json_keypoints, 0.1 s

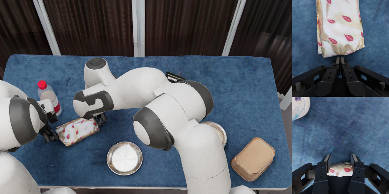R 456 141 22, -16 8 -98, -89 -45 11, 40. L 372 313 25, -6 -28 -96, -90 -39 17, 1. Camera -204 -56 1359, 50 0 -87, 0 -100 0
{"right": {"points": [474.9, 131.6, 140.5, 482.3, 154.1, 19.1, 429.2, 127.5, 25.7]}, "left": {"points": [379.5, 346.3, 140.5, 362.8, 308.6, 27.3, 382.2, 317.0, 23.7]}}

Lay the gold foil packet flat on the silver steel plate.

{"right": {"points": [469.4, 140.8, 142.6, 476.7, 163.1, 21.2, 423.6, 136.6, 27.7]}, "left": {"points": [384.3, 335.7, 141.3, 368.0, 298.2, 28.0, 386.1, 306.1, 24.5]}}
